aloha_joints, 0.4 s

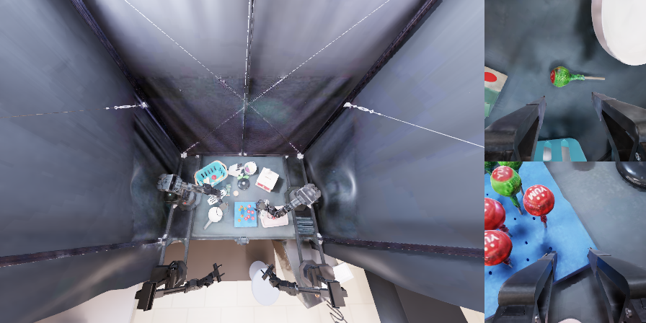R joints 34 11 50 86 -47 -38, -68 -98 30, 37 72 -59, 90 -43 4, 31. L joints -4 -6 42 -2 57 49, -18 217 59, -2 7 -100, -61 79 6, 50. Camera -252 44 1246, 44 -3 -90, 0 -100 3
[-0.068, -0.111, 0.739, -0.035, 0.999, 0.855, 0.80, 0.595, 0.192, 0.873, 1.493, -0.812, -0.671, 0.51]

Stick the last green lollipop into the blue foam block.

[-0.075, -0.137, 0.717, -0.028, 1.009, 0.521, 0.81, 0.592, 0.193, 0.864, 1.497, -0.797, -0.674, 0.50]
